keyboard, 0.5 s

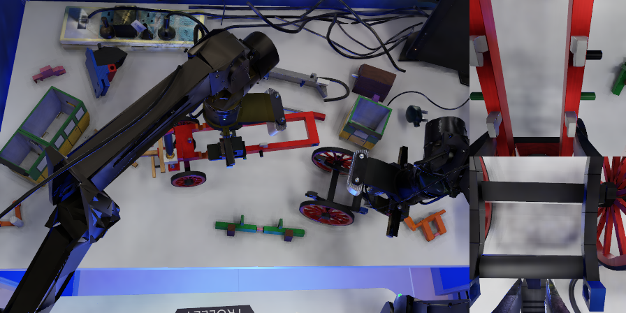R 303 808 254, -34 94 8, 28 2 96, 22. L 19 735 340, 2 100 0, 14 0 -99, 64. Camera 856, 5 92 38, 100 -6 0

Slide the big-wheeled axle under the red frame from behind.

R> x22 L> a4 f18 e19 j1 x41
